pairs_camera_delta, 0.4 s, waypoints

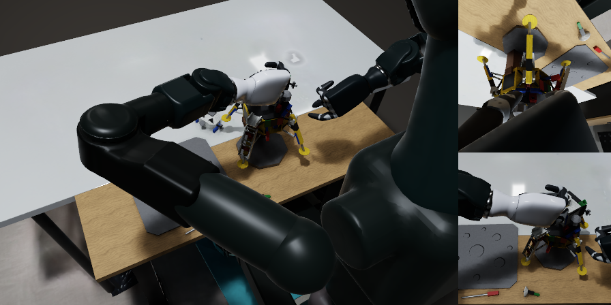R 207 -105 939, -62 29 73, -39 69 -61, 30, tips -30 56 214, -22 102 208, -28 67 143, -46 80 131, -69 89 130. L 101 -170 919, 28 -29 91, 95 23 -22, 41, tips 6 62 219, 0 122 214, 16 73 153, 34 84 140, 58 94 142. Camera 901, 0 -63 -78

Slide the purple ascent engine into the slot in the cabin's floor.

R: position x=+0 y=+1 z=-1 rotation rx=-0.1 ry=+0.3 rz=+0.4 grip=+7 thumb thumb_x=+0 thumb_y=+1 thumb_z=+0 index index_x=+0 index_y=-1 index_z=+0 | L: position x=-5 y=+0 z=-9 rotation rx=+0.8 ry=-0.1 rz=-0.4 grip=+7 thumb thumb_x=+0 thumb_y=+1 thumb_z=+0 index index_x=+0 index_y=-1 index_z=+0 middle middle_x=+0 middle_y=+0 middle_z=+0
